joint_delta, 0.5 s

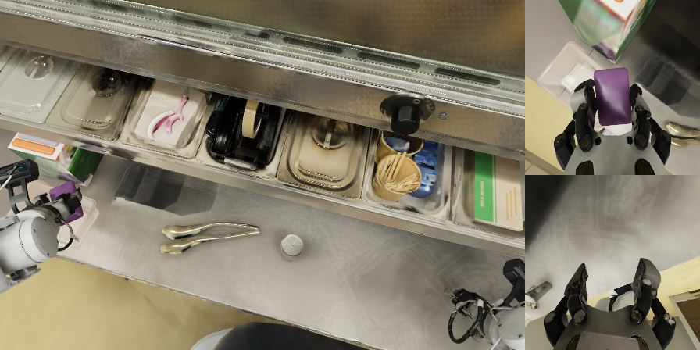R joints -86 48 74 -130 85 31 11, 338 -368 97, 32 -2 -95, -57 -80 -17, 84. L joints 75 40 -44 -128 -60 23 11, 335 550 116, 56 38 -73, 60 -80 4, 56. Camera 182 27 864, 41 11 -91, 26 -97 0

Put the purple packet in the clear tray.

R500500500500500500500501 L515453473576408588501460
